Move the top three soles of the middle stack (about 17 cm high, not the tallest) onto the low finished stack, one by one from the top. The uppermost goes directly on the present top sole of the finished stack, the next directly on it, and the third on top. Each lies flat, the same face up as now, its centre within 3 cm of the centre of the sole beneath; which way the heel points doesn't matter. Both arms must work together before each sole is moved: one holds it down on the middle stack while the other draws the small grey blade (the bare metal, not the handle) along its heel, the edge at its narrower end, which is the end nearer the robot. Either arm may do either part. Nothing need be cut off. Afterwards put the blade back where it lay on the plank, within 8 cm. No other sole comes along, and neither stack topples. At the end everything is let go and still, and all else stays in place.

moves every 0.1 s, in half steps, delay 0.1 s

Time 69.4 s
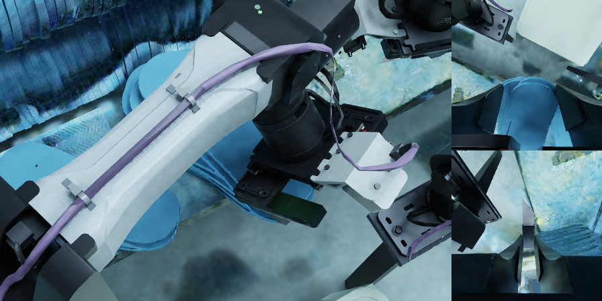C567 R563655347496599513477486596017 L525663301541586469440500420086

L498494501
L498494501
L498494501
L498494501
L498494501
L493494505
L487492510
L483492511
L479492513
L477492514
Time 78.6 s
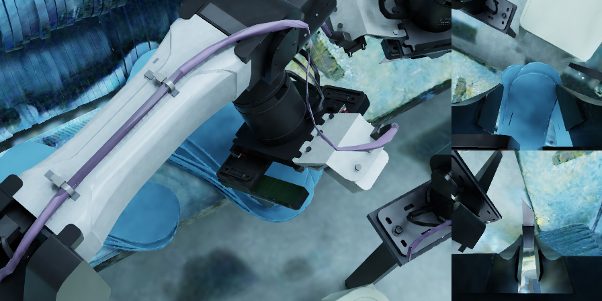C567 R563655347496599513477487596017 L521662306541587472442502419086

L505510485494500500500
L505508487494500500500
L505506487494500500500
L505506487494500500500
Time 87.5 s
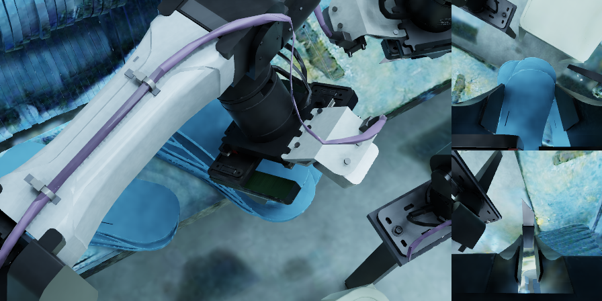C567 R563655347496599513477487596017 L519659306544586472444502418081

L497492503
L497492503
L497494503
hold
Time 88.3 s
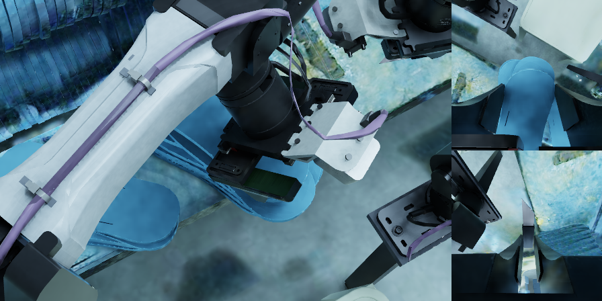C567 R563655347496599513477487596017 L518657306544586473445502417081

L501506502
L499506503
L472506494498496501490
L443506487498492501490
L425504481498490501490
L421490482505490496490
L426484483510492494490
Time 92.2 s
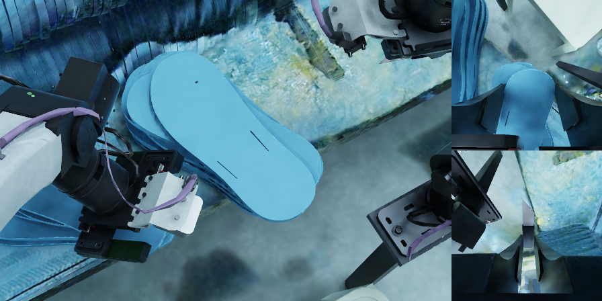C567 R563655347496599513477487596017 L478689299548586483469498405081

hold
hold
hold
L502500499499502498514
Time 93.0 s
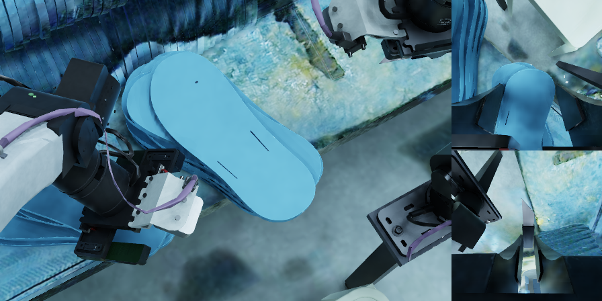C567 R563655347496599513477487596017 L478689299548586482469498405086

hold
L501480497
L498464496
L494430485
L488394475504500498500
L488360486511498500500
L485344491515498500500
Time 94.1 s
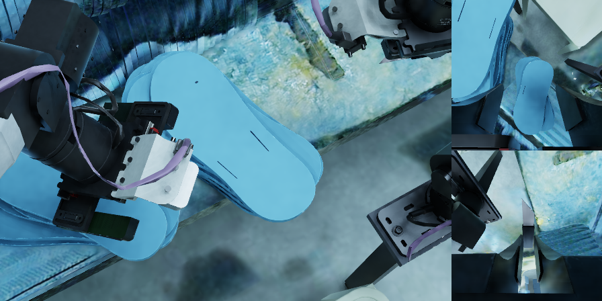C567 R563655347496599513477487596017 L479660303550586495469512406086

L485442538505494511500
L484474513498494512500
L480494493493494509500
L483494496497494508500
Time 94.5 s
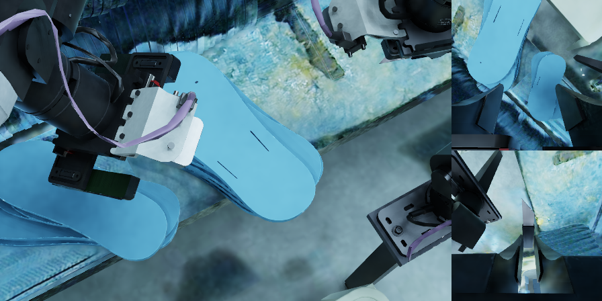C567 R563655347496599513477487596017 L479651310549587499469516406086

L486492502498496505500
L488492503500496504500
L490492502500496504500
L490496502
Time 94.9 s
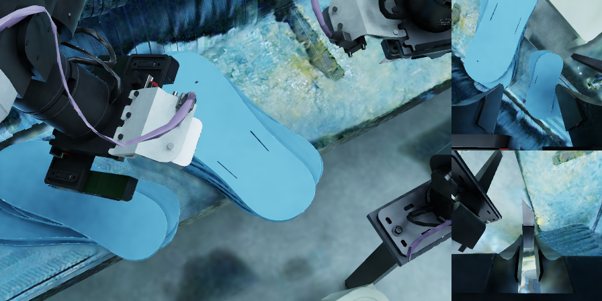C567 R563655347496599513477487596017 L479650310547588498469515406086

L493498503
L496500502
hold
hold
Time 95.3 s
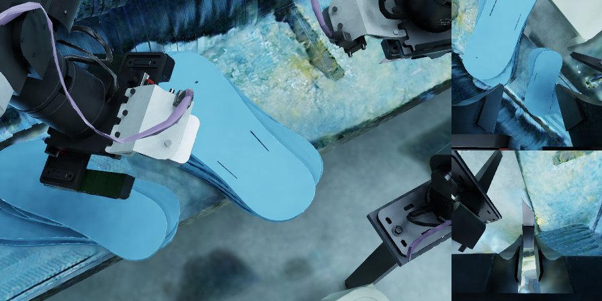C567 R563655347496599513477487596017 L477650310546589499470514406086

hold
R487500473502510499500 L503500501500500500460
R475502445503518501500 L503500501500500500460
R468502427504524500500 L503500501500500500468
R473504418504534500500 L501500502502500499493
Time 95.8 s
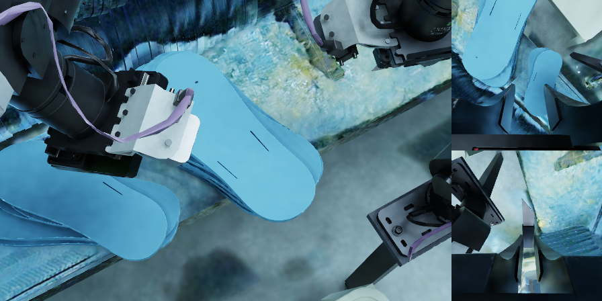C567 R560655342495599514477486596017 L477650310546589499471514405046

R477504418504542498500 L501500502502500499495
R481506421506546498500
R481506421506548498500
R479506422508550499500
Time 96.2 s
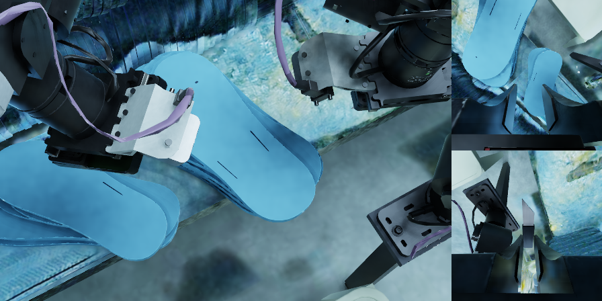C567 R553655329494599515486484598017 L477650310546589499471514405040

R479506428508550499500
R475506428508552499500 L517504519498490501500
R469506429510552498500 L530510537494478500500
R465502435511548500500 L538512549494472500500
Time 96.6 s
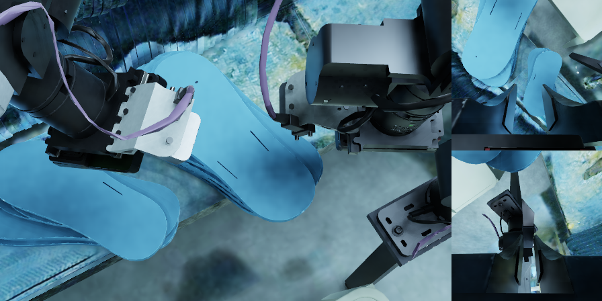C567 R549657316497598517501483599017 L478650310546589498473512404040

R455498436510548504500 L548514560494468500500
R446496438512548508500 L553512565494466502500
R450494447510540509500 L548508558496470502500
R442500448510538509500 L554510558494474500500
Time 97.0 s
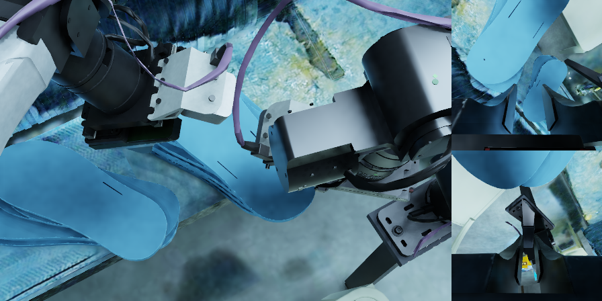C567 R544658305504598521518479596017 L485653317544590499486506401040

R434502449510538509500 L560514556494476500500
R440502460510530509500 L551510546496482500500
R439506462509526507500 L552518537496484500500
R443508465509524507500 L548520532496486500500
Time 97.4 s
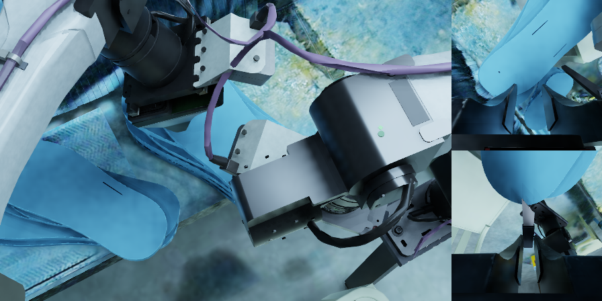C567 R536659298508597523532475591017 L493656324543590499496501400040

R449504471507518506500 L539514532497490499500
R466510481510512503500 L531526524500492500500
R478512489508508499500 L520530518500494500500
R482512494508504499500 L516528513
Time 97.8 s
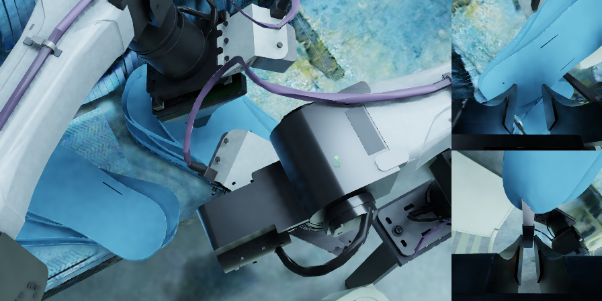C567 R531661294511596525540473588017 L498659327543590499502498400040

R483508496506502500500 L512536508
R485502495506500504500 L511538506
R485498495504500505500 L509538505
R486498497504500505500 L509528505
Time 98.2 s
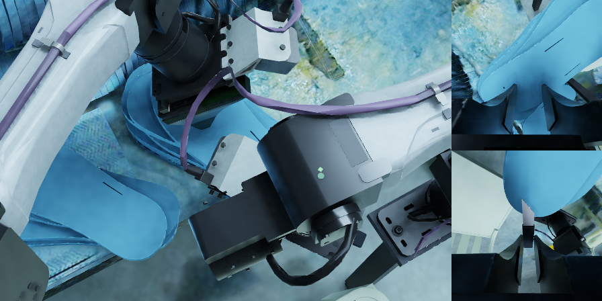C567 R531662294513596526541471587017 L498662328543590499503498400040

R486498497504498505500 L509526505
R488500498 L509524505
R493502499 L508530503
R496502500 L507534501
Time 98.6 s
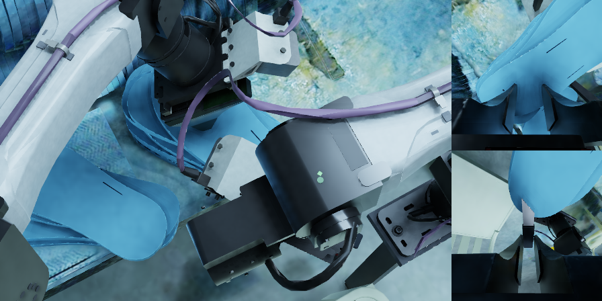C567 R530662293512595528540470586017 L499664328543590500504498400040

R496500500 L506534500
L506532500
L507532501
L507532501
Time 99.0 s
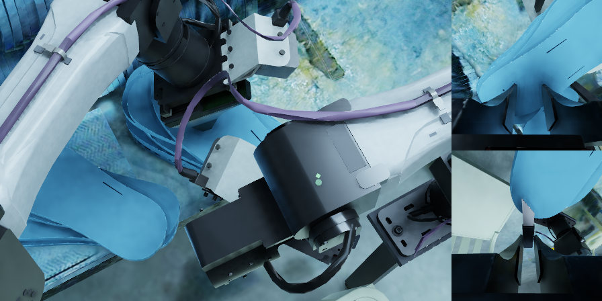C567 R529662293511595528541470586017 L499664328544590501504500400040

L507532501
L507532501
L507532501
L506532500
L507532501
L506532500
L506532500
L506532500
L506532500
R515504505500490494500 L504532500
R528508510500480489500 L503532501
R540508518499470487500 L503532501
R552508526500462485500 L503532501
R554502532497458486500 L503532501
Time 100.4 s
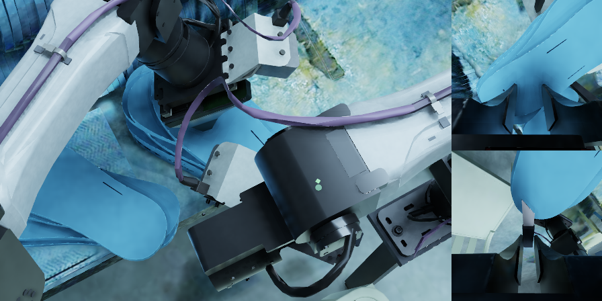C567 R531663294512595529534469589017 L499664328544590501504500400040

R553500534496456484500 L503532501
R545498536496456484500 L503532501
R541498537496456484500 L503532501
R538498541495456483500 L503532501
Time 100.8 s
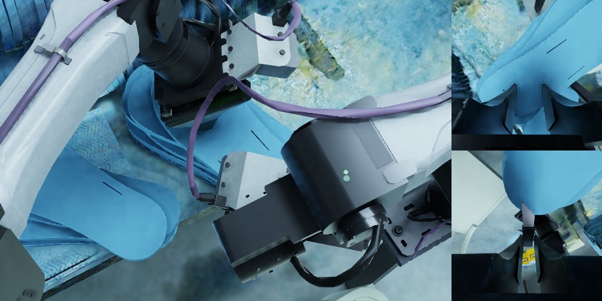C567 R536663298511595530515469594017 L499664328544590501504500400040

R537500543495456483500 L503532501
R533500543495458483500 L503532501
R530500542495458483500 L503532501
R526500543495456483500 L503532501
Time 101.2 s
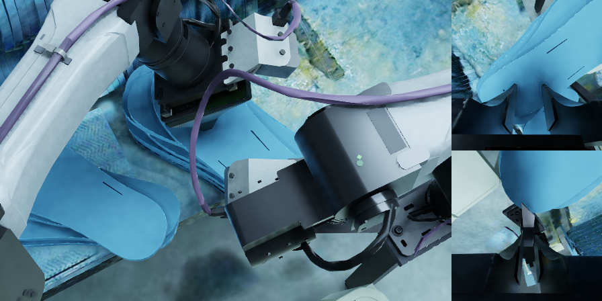C567 R539662302510595530494470595017 L499664328544590501504500400040

R525500544495456483500 L503532501
R523500545494458481500 L503532501
R520500544494458481500 L503532501
R518500544494458481500 L503532501
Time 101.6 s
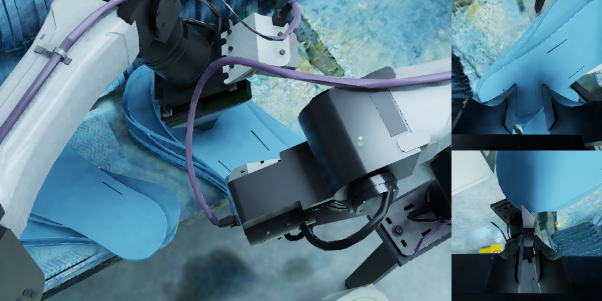C567 R540662307510595530475473593017 L499664328544590501504500400040

R516500543494456479500 L503532501
R533492545494468485500 L503532501
R551484544495478489500 L503532501
R567484559496486495500 L503532501
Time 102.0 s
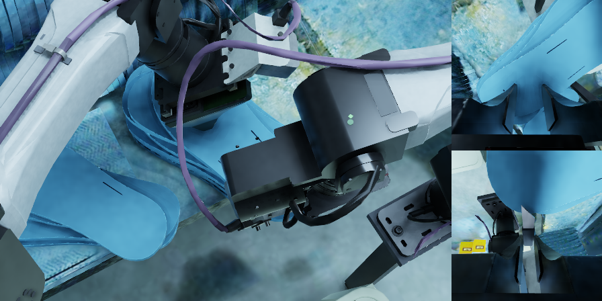C567 R540661312510595530459477588017 L499664328544590501504500400040

R577486572497490497500 L503532501
R575492571498492494500 L503532501
R573496572500490494500 L502516499
R571500573498488494500 L502498499
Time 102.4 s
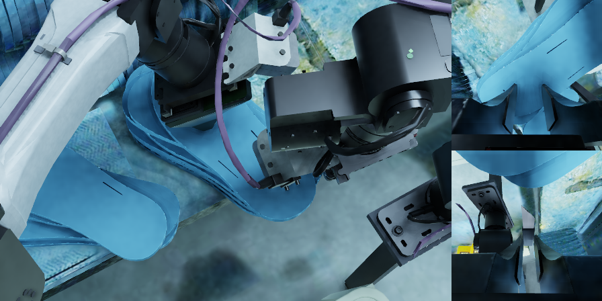C567 R547659322505596527460477589017 L499664328544590501504500400040

R569502573498488494500 L503486501
R567502574497486499500 L503478503
R561504570496482500500 L501474497
R554508564496480500500 L499478492
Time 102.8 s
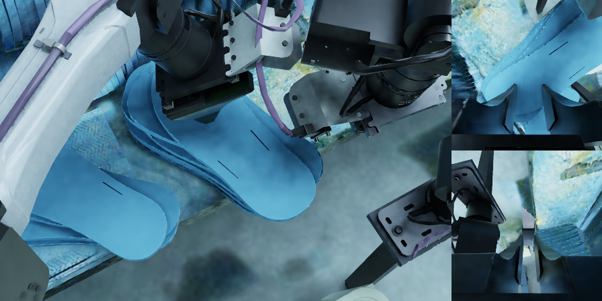C567 R556658334505596527464477590017 L500661330545589502504501400040

R529510540496478502500 L499488492495502504500
R517512530493476505500 L500500494495502504500
R511512526494480507500 L500506494495502504500
R516512528495486509500 L500508496
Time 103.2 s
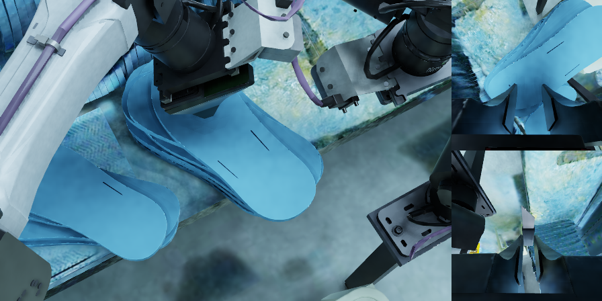C567 R562657342505596526461478589017 L499658329544590502504501400040

R512512523495486509500 L501508497
R505512517495486509500 L502506499
R503512514497486508500 L504504498
R501512513497488508500
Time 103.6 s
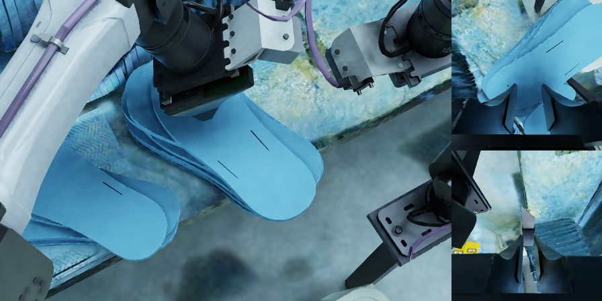C567 R566657346504597525460479589017 L499659329543590501504499400040

R501510513497490508500
R501510513497492508500
R499510509497492508500
R496510506497492508500
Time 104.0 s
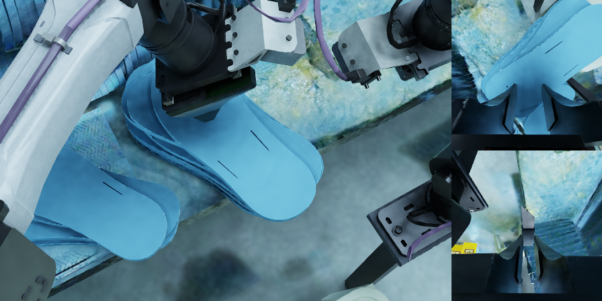C567 R568657349503597524459479589017 L500659329543590500503499400040

R493510503499492507500
R492510501499494507500
R491510499499496507500
R491510499499496507500
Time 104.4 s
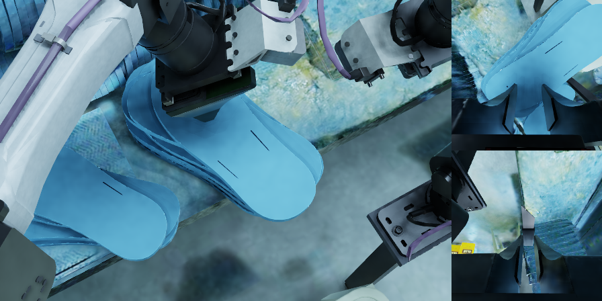C567 R568657349503597524458479588017 L500659329543590500503499400040

R493510499499496507500
R495510498498496505500
R497506497
hold
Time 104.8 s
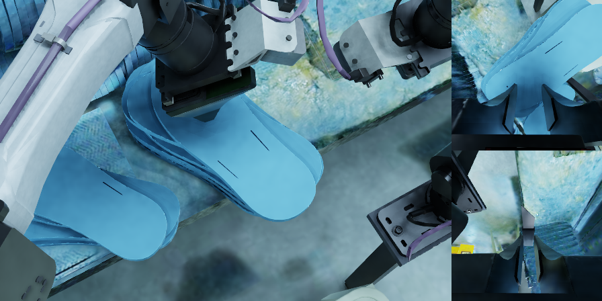C567 R567659349500597523457480588017 L500659329543590500503499400040

hold
hold
hold
hold
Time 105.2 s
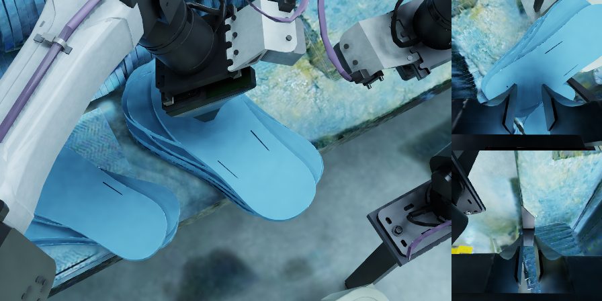C567 R567659349499597523456479587017 L500659329543590500503499400040

hold
L516502481501516497540
L533502460500532496540
L549504441501546493533
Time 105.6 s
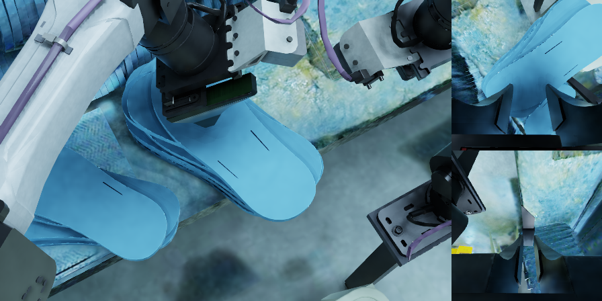C567 R567659349499597523456479587017 L500659328543590500501500400066

L556504425499554492508
L555504419495556489505
L552504416494558490500
L551504414494558490500
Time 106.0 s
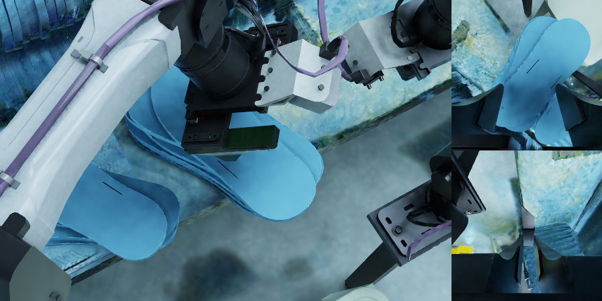C567 R567659349499597523456479587017 L509659320543590492475503403086

L551506414494558490500
L550506417492556490500
L545508425492552490500
L532506441490540491500
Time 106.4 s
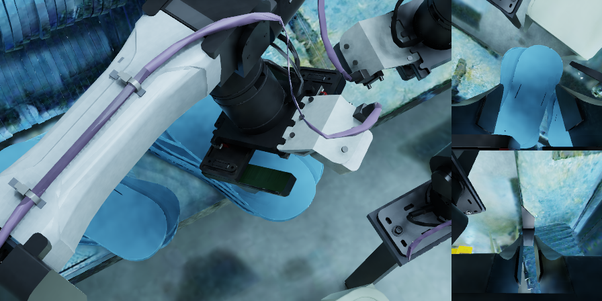C567 R567659349499597523456479587017 L517659309542589480449504414086

L528504452491532493500
L524502458491528493500
L524502458491524493500
L518508460490520496500
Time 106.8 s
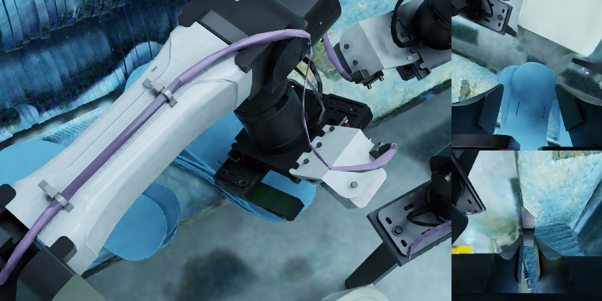C567 R567659349499597523456479587017 L521661304539588473435505424086

L512512467490514496500
L508512473490510497500
L505518476488508498500
L505522476487506499500
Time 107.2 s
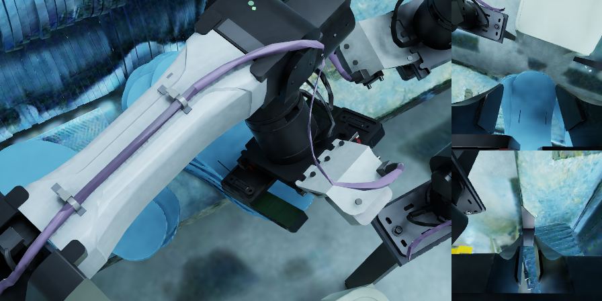C567 R567659349499597523456479587017 L523661301538588470430506429086

L505528476486504502500
L504524477486504502500
L502520478487502501500
L501516480487502499500
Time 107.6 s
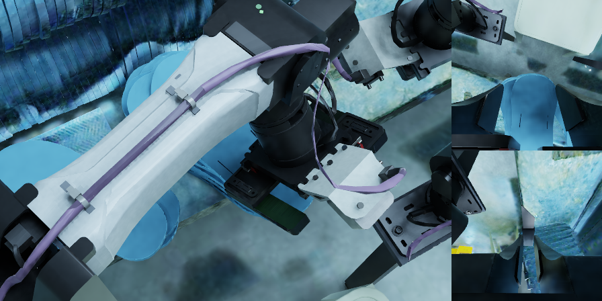C567 R567659349499597523456479587017 L523663301536588469429505430086

L499514481488502498500
L501512480488502498500
L499512481488500498500
L500508485491500499500
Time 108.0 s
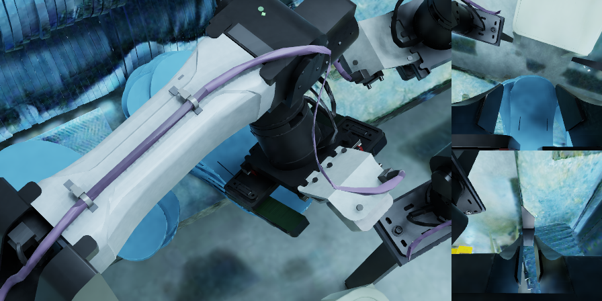C567 R567659349499597523456479587017 L523664300536587467429503430086

L501504491
L503498497
hold
hold
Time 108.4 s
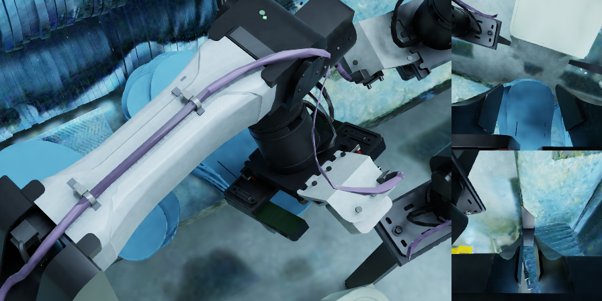C567 R567659349499597523456479587017 L523665298537586464429501430086

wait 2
L495502504
L491502510500496500500
L486502514
L485502517500494500500
L486498519500494500500
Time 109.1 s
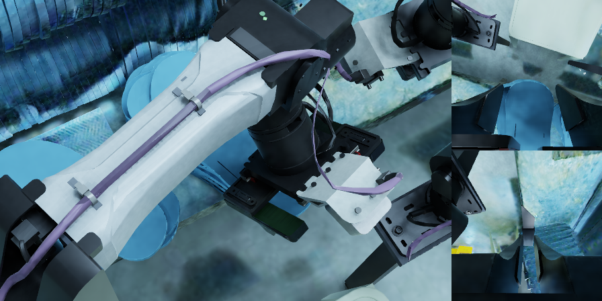C567 R567659349499597523456479587017 L523665298536586463429500430086

L484498519500492500500
L483498518500492500500
L485498515500494500500
L487498512
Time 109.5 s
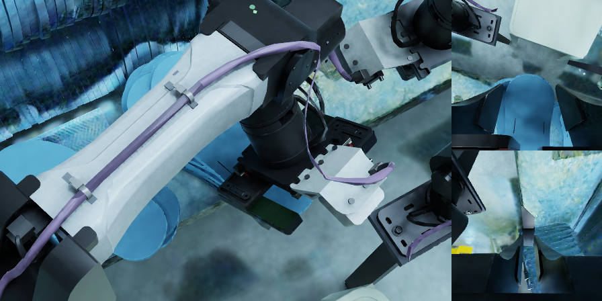C567 R567659349499597523456479587017 L522665300537586464430500428086

L493496509
L494496507
L494496507
L494496507
L496496506
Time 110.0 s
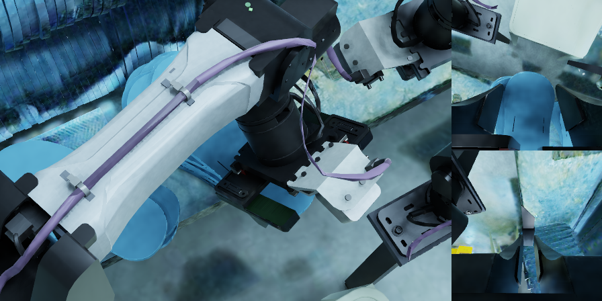C567 R567659349499597523456479587017 L521666301537586464431500427086

L497496503
L499496503
L498496501
L500496500
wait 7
L500496500502500499474
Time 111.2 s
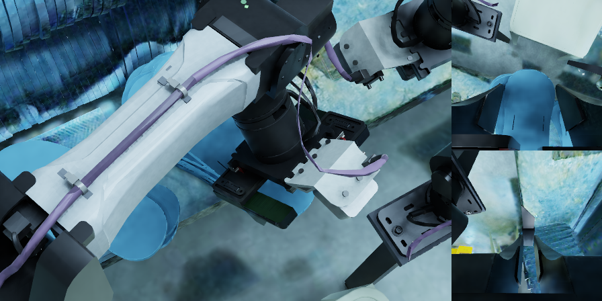C567 R567659349499597523456479587017 L520666301538586465432500427086

L500496500502500499474
L500496500502500499482
L500496500502500499482
L500498500502500499482
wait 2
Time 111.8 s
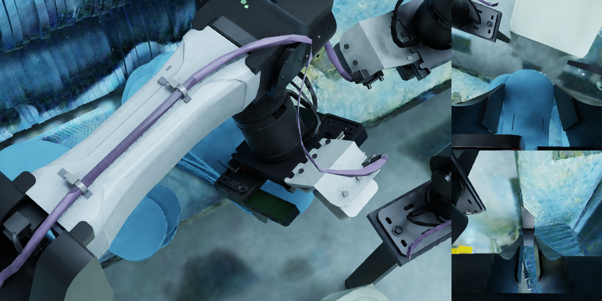C567 R567659349499597523456479587017 L520666301538586465432500427079

L497488499
L497476499504498498490
L495468498503496497490
L495458498505496496490
L495464498503496497490
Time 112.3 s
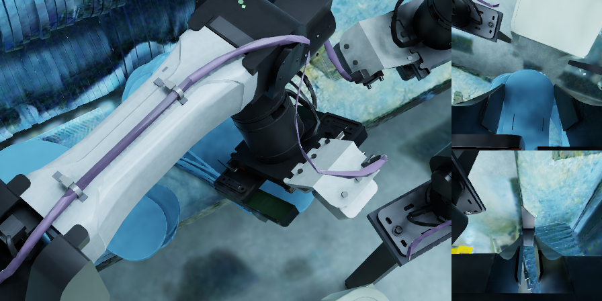C567 R567659349499597523456479587017 L520664301539586466432502427079

L495474498
L496482500
L496484500
L496484500
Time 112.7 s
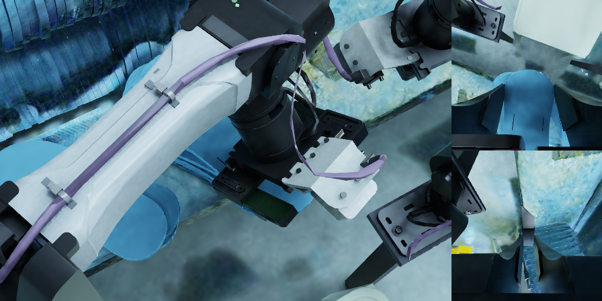C567 R567659349499597523456479587017 L520662301540586467432503427079

L496484500
L496486500
L498490501
L499494498
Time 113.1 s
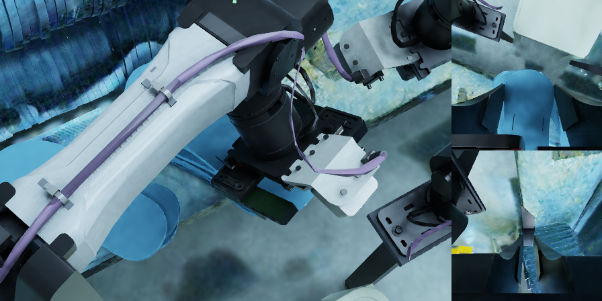C567 R567659349499597523456479587017 L520661301540586467433503426079

L500496500
hold
hold
hold
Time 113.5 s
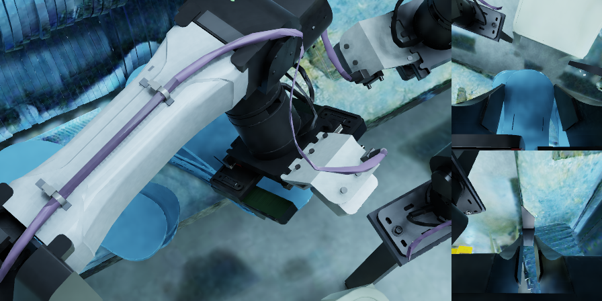C567 R567659349499597523456479587017 L519660301540586467433503426079

hold
R512514525497504497500 L474500500502492499490
R526528548493506494500 L447500498500484500490
R532536562493506492500 L431502496500480500490
R528548568493500492500 L426504500502478499490
R524550570495496493500 L430512503502478499490
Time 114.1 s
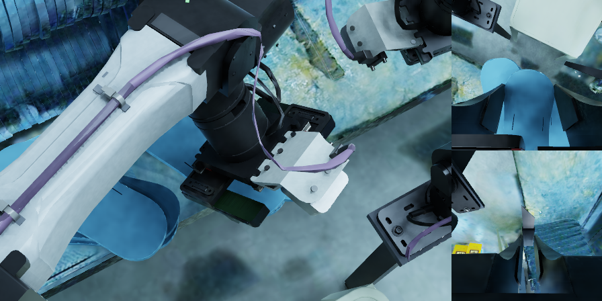C567 R572662355505598519463484592017 L511658300542585470439502420079

R525546566496496495500 L438518502500480500490
R526550563498494494500 L434524503500478500490
R529558560498494494500 L432528502500476500490
R528558553498496494500 L434530501498478501490
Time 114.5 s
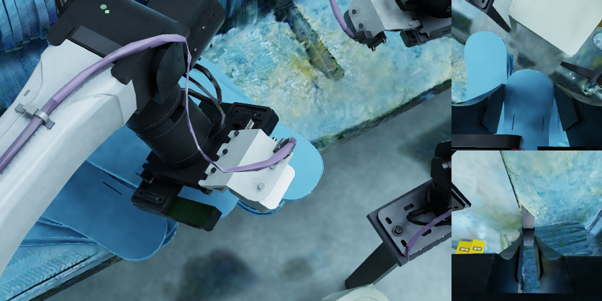C567 R576671364508599514466490593017 L498658299546585475450502413079

R529564551498496496500 L433536506500476500490
R531568550500496496500 L433544506500476500490
R531568544500496496500 L436550502500476500490
R530570542501496493500 L450564510500478500490
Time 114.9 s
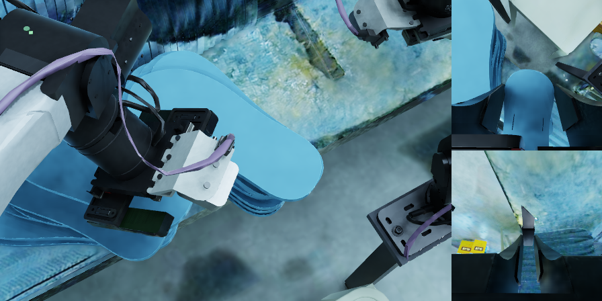C567 R581681370510599510467494594017 L486661298549585481464500407079

R528570542501496493500 L463580515503482501490
R524552533504496494500 L479572517503488501490
R520542527504496494500 L494576522503492501490
R515530520504496494500 L504570526504494500490
